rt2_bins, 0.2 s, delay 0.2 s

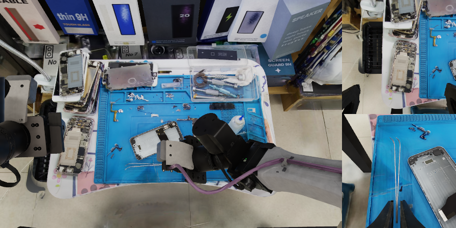R 187 51 39, -1 76 -65, 100 -1 -2, 7. L 230 297 211, 45 2 -89, 3 -100 0, 86. Camera 80 48 717, 33 -1 -94, -1 -100 0

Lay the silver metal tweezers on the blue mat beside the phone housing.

0 128 128 127 128 128 128 253 128 128 128 128 128 128 9
